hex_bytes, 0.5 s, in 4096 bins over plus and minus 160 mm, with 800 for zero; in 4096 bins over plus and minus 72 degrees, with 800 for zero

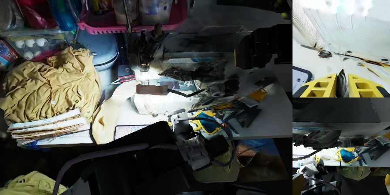R 256 253 243, -3 88 48, 100 0 7, 94. L 108 591 228, -26 51 82, 95 -1 31, 12. Camera 649, 2 87 50, 100 -3 0

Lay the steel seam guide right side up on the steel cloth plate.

80080080080080080000097125471860A7EF8EDEE0
